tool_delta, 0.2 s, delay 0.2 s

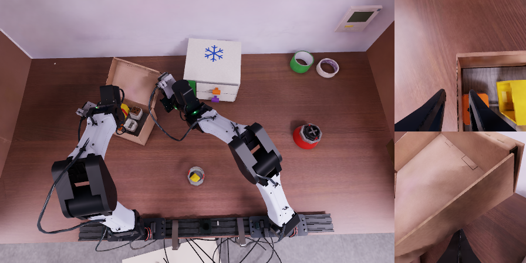R -139 770 468, -66 40 64, 70 1 71, 0. L -353 797 331, -52 83 20, 39 2 92, 26. Camera 894, 0 93 36, 100 0 0

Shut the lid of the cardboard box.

R553456467510504494500 L532498468495504496499
